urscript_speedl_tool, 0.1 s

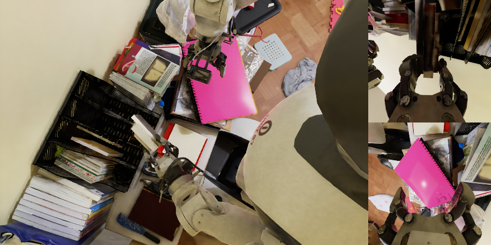R 67 755 297, -2 93 -36, -91 13 38, 120. L -98 739 57, -56 35 75, -77 12 -63, 46. Camera 987, 0 99 16, 100 0 0

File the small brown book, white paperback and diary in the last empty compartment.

speedl(in_tool([0.000, 0.000, 0.000, 0.00, 0.00, 0.00]), a=5) # right
rq_move(1) # right
speedl(in_tool([-0.028, -0.009, 0.018, -0.03, -0.01, -0.23]), a=5) # left
rq_move(213) # left
